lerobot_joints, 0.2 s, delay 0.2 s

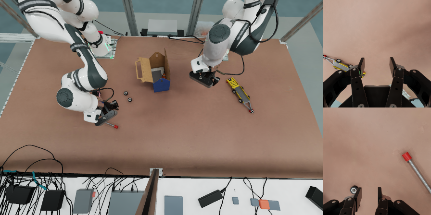R joints 10 30 10 -93 8 117 -18, 605 -272 164, -16 17 -97, 53 -82 -23, 32. L joints -53 -1 21 -122 10 115 0, 451 286 261, -1 17 -99, -60 -79 -13, 55. Camera 839 28 932, -32 0 -95, -2 100 1
{"right_j1.pos": 10.2, "right_j2.pos": 29.9, "right_j3.pos": 9.6, "right_j4.pos": -93.2, "right_j5.pos": 7.8, "right_j6.pos": 116.6, "right_j7.pos": -18.4, "right_grip.pos": 36, "left_j1.pos": -52.5, "left_j2.pos": -0.7, "left_j3.pos": 21.5, "left_j4.pos": -121.6, "left_j5.pos": 9.7, "left_j6.pos": 114.6, "left_j7.pos": -0.4, "left_grip.pos": 62}

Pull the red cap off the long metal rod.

{"right_j1.pos": 11.6, "right_j2.pos": 36.1, "right_j3.pos": 9.2, "right_j4.pos": -86.7, "right_j5.pos": 1.3, "right_j6.pos": 116.3, "right_j7.pos": -26.3, "right_grip.pos": 43, "left_j1.pos": -49.1, "left_j2.pos": -8.3, "left_j3.pos": 23.8, "left_j4.pos": -132.6, "left_j5.pos": 15.1, "left_j6.pos": 122.2, "left_j7.pos": -7.6, "left_grip.pos": 63}
